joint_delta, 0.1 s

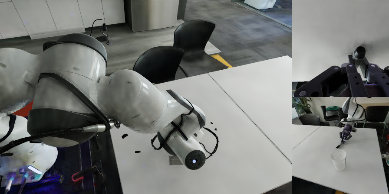R joints -38 54 23 -105 49 141 -140, 613 -33 16, 23 69 -69, -95 32 0, 15. Camera 305 -431 771, 24 65 -72, 94 -34 0

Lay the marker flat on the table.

R500500500500500500500489
